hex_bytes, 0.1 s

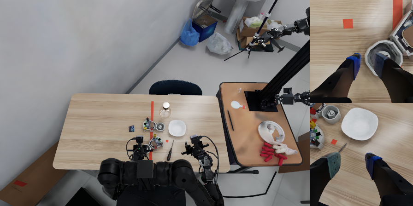R 217 1099 351, -23 65 72, 95 0 31, 33. L -87 1226 358, 1 84 55, 100 0 -1, 17. Camera 1291, 0 87 49, 100 -1 0

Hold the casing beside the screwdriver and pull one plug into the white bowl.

800800800800800800A737E9810818800800800D19
